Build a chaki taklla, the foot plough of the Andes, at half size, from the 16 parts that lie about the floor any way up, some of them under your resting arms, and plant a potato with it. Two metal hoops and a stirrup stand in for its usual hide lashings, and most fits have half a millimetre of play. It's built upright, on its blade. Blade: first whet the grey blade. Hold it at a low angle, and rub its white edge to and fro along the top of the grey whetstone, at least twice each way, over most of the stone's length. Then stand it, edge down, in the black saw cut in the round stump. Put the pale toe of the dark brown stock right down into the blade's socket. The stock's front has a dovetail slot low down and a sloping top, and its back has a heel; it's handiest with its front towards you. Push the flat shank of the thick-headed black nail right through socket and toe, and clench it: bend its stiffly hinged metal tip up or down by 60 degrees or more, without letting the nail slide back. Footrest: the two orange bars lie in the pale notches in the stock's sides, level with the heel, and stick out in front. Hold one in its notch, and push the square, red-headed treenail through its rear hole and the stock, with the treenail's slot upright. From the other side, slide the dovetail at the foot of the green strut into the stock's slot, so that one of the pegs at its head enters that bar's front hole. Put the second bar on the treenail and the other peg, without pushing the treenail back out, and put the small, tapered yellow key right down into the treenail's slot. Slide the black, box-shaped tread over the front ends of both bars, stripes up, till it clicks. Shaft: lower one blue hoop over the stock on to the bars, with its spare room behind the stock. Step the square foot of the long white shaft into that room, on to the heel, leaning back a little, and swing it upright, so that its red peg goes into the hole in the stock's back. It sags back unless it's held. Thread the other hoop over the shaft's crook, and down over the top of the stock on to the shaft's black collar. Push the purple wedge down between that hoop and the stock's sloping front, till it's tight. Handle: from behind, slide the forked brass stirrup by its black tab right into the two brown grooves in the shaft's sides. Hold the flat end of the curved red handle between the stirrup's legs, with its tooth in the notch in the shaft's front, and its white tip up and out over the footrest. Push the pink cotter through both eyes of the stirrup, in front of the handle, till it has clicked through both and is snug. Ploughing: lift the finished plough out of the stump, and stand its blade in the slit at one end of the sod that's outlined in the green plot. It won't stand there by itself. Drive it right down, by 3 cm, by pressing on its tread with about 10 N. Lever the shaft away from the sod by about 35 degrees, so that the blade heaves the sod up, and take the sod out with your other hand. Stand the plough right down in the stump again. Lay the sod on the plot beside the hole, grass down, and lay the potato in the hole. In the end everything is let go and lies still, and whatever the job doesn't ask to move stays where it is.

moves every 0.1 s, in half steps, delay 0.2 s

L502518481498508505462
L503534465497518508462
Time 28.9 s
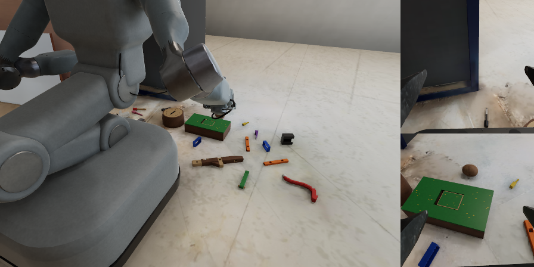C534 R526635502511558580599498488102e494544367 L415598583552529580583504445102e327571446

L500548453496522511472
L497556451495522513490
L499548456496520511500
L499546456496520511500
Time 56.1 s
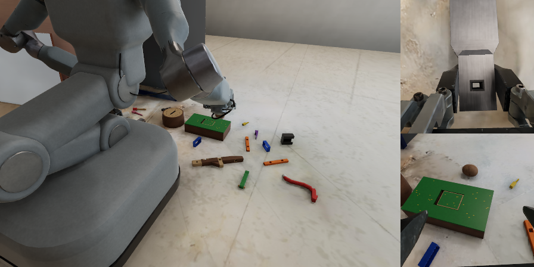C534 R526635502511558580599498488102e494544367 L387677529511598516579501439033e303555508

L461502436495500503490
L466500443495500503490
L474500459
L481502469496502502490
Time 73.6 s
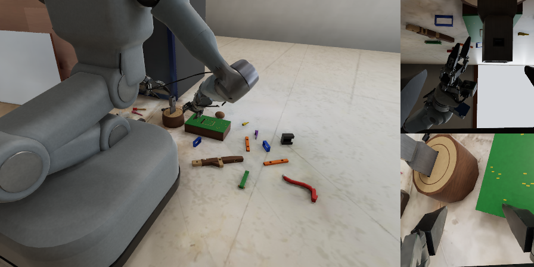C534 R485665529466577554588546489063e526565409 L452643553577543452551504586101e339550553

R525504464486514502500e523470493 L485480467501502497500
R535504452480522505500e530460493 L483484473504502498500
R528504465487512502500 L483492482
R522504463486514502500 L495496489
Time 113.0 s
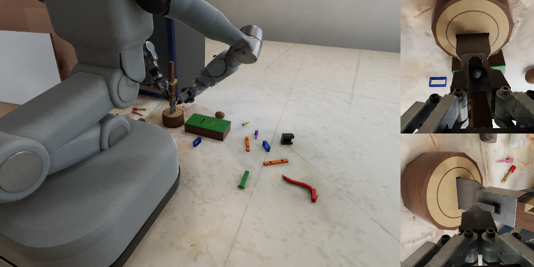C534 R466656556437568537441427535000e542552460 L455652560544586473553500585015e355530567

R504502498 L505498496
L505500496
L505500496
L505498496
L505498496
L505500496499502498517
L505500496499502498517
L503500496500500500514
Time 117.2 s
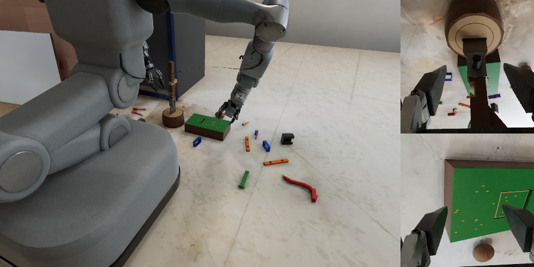C534 R533665519471591529409464522062e554527436 L443640565544585472554500584063e342520566

R536514474499496489500 L496500502
R535514477499496489500 L497502504
R552516469499494483500 L497502504
R563520459500494480500 L495502504
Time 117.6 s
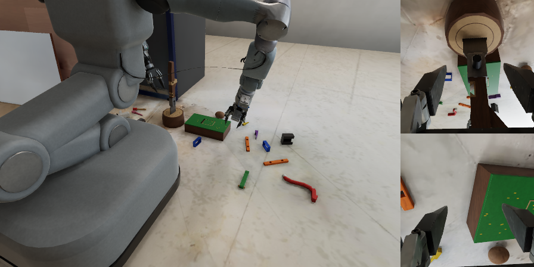C534 R542668514480594528405474518062e554526434 L443640565544585472554500584063e342520566

R536514474499496489500 L495500504
R533512476498496490500 L497500504
R536512478500496487500 L497502504
R539514475500498487500 L495502504
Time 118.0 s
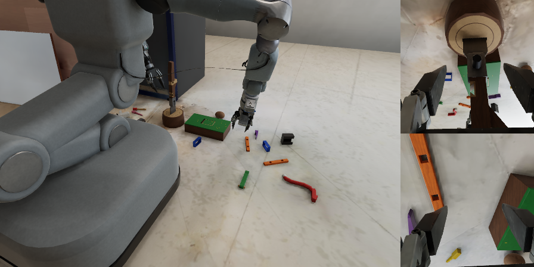C534 R551670508489596527402484515062e554525433 L443640565544585472554500584063e342520566

R528512476498498492500 L495502504
R524508484499498494500 L497502504
R521506488499498494500 L497502504
R516506488 L495502504
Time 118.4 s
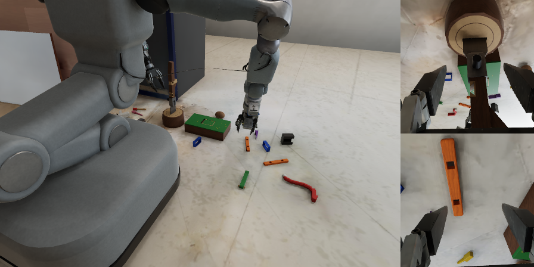C534 R558672504496596527401492512062e554525432 L443640565544585472554500584063e342520566

R513506490500498496500 L495502504
R514506491 L497502504
R511506490498498496500 L497502504
R512504492500498496500 L495502504
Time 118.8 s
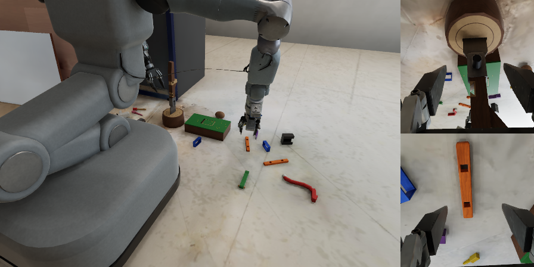C534 R561673502499596527401496511062e554525431 L443640565544585472554500584063e342520566

R508504494 L495502504
R504502494 L497502504
L497502504
L495502504
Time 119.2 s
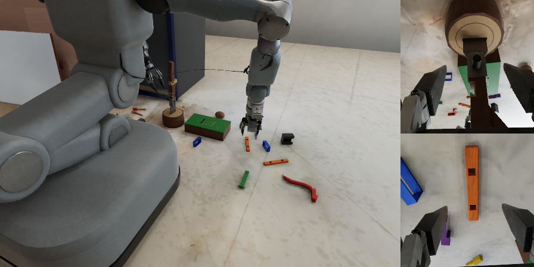C534 R563674501501596527401498510062e554525431 L443640565544585472554500584063e342520566

L495502504
L497502504
L497502504
L495502504
L495500504
L497502504
L497502504
L495502504
L495502504
L497502504
L497502504
L495502504
L495502504
L497502504
L497502504
L495502504
L495500504
L497502504
L497502504
L495502504
L495502504
L497502504
L495506498e500498500
L488522488495496504500e511498504
L481542474488492508500e527496510
L468562469486490513500e540494514
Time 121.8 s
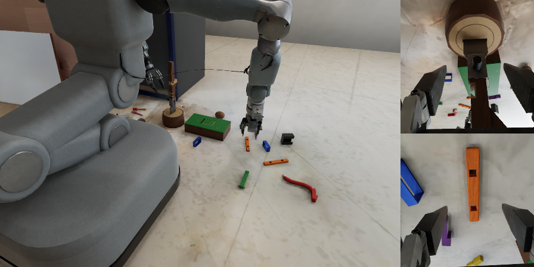C534 R563674501500596527401498510062e554525431 L442641565544585472553501585063e343520566

L450576475487486519500e550492516
L433584485489482523500e560488518
L416588504495480527500e568484517
L397588531501478530500e571482515
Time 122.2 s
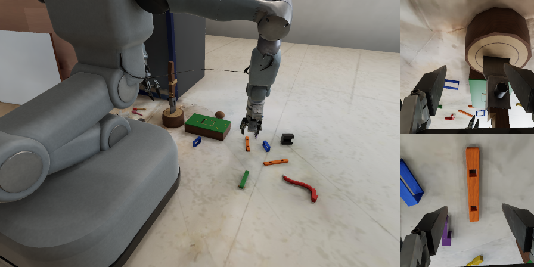C534 R563674501500596527401498510062e554525431 L437652557539586466545515588063e352519569

L386578558508476531500e572480512
L377564587517476532500e572478508
L377546609521476530500e569478505
L384526624524480528500e565480502
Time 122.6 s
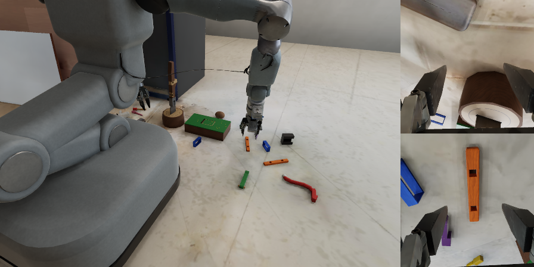C534 R563674501500596527401498510062e554525431 L418669563527592472524521595063e367516571

L396510631529484524500e557480500
L416496622526488518500e547482497
L435488597520492515500e534488497
L462488564515494508500e520490500
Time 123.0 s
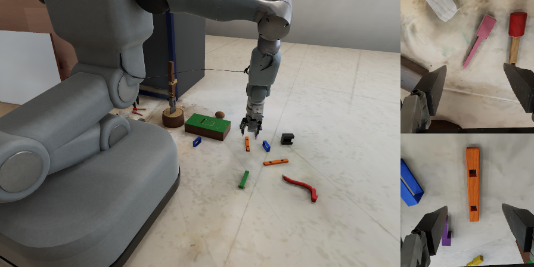C534 R563674501500596527401498510062e554525431 L398674585513599491507508599063e379512572

L485494529508498503500e508494498
L495498509
hold
L499498503
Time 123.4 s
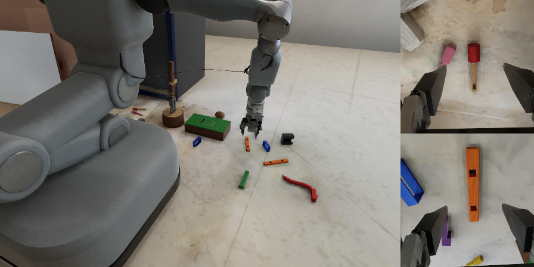C534 R563674501500596527401498510062e554525431 L391673596508600500503500600063e383511572

L497498504
L498498505
L498498505
L498498505
L498498505
L498498505
L498498505
L500498504
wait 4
L498526501502500495478
L498552501504500489478
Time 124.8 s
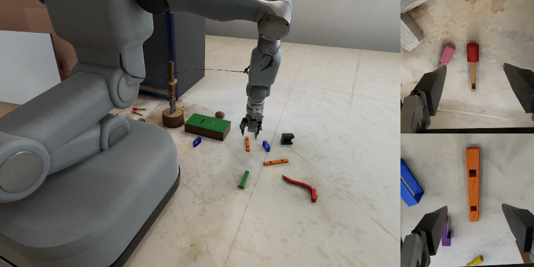C534 R563674501500596527401498510062e554525431 L391673596508600500503499600063e383513571

L493566494502498490485
L498564496501498493500e468566493
L504536503e473540495
L504522503
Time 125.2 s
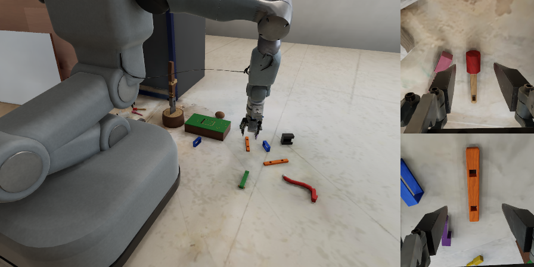C534 R563674501500596527401498510062e554525431 L391682596514599502504497600042e381520571

L506520504
L502516495498500501460
L502506495498500501460
L504502498500500500472
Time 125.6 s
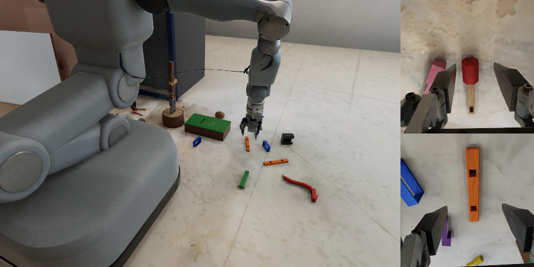C534 R563674501500596527401498510062e554525431 L391687597515599503503497600036e378525570

L503502496500500500484
L503502496500500500484
L500502496500500500484
L500480496
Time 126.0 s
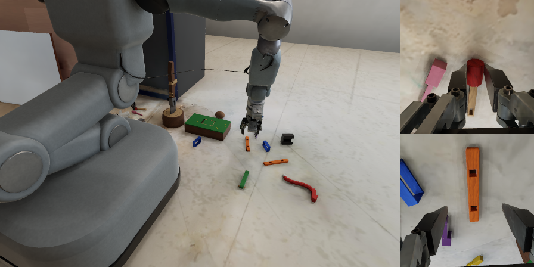C534 R563674501500596527401498510062e554525431 L392687597514599503503497600018e378525570

L500456496
L499448498
L496454497
L497476493e484476503
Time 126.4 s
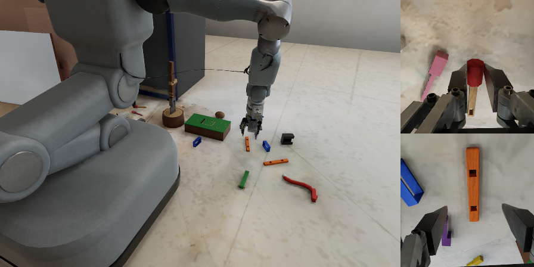C534 R563674501500596527401498510062e554525431 L392682597515599503504496600018e378521571

L496494495e485494501
L502502495
L502502495
L500502496
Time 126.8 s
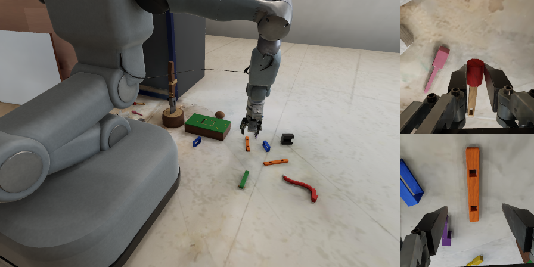C534 R563674501500596527401498510062e554525431 L392677597514599503504496600018e376516572

L500502496
L500502496
L500502496
L500502496
L500502496
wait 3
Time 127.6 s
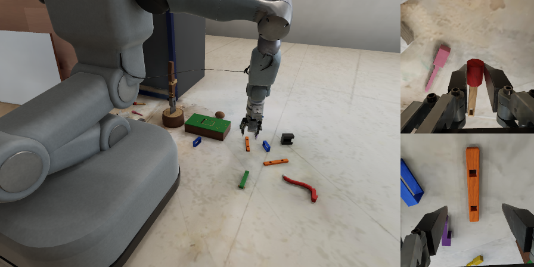C534 R563674501500596527401498510062e554525431 L392677597514599503504497600018e376516572

hold
R500502504489500501500
R499502507480500500500
R500496524477500502500
R504496522472500502500
R507494523478500501500
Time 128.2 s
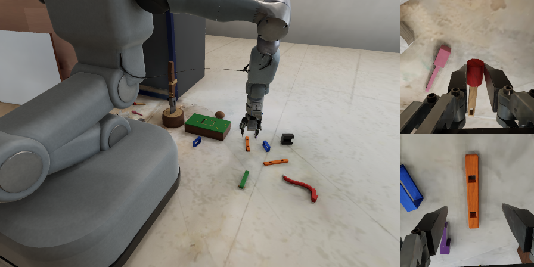C534 R563675500499599516401498510062e554527435 L392678597514599503503497600018e376516572

R505496520485500501500
R506498508491500500500
R502498508e501494517
Re502492510
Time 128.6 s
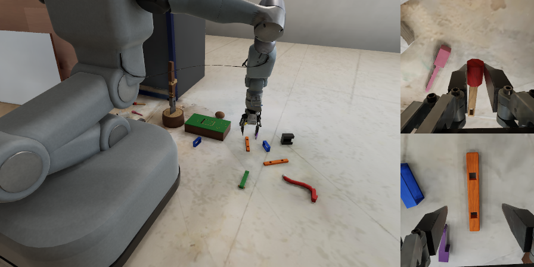C534 R563675503498600501401498510062e554529444 L392678597514599503503497600018e376516572

hold
hold
hold
hold
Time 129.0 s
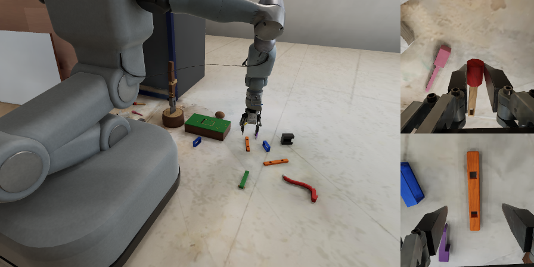C534 R563675503498600501401498510062e554528446 L392678597514599503503497600018e376516572

hold
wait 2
R500526500501500502477
R500550500503500501477
R500562491500500500484
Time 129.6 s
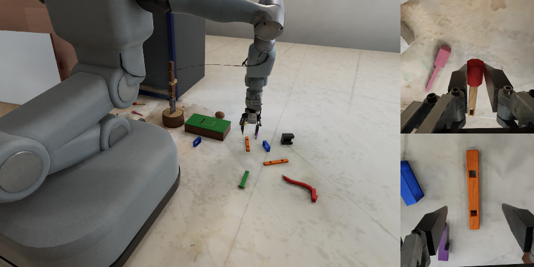C534 R563675504498600501401498510059e554529447 L392678597514599503503497600018e376516572

R502560490
R502544495
R503530492e493512528
R503514492498502501460e498502519
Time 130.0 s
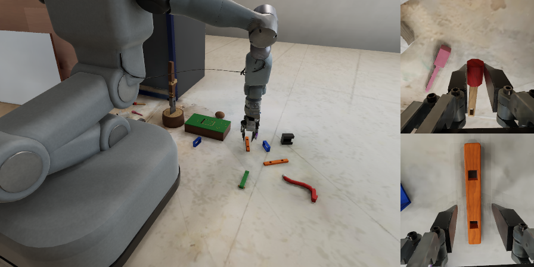C534 R563686504498600502400498510040e551536452 L392678597514599503503497600018e376516572

R505504496498500501460
R503500501500500500473
R500500500500500500484
R498500501500500500484
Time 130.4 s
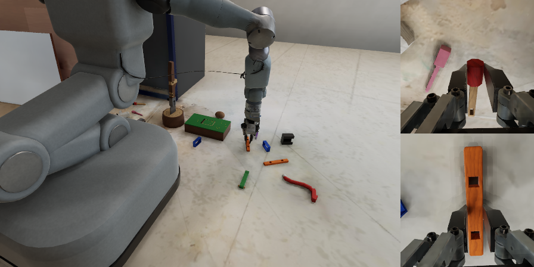C534 R564689503498600502401497511017e551537455 L392678597514599503503497600018e376516572

R498500501500500500484
R498478501
R497456499
R498448501
R497452504
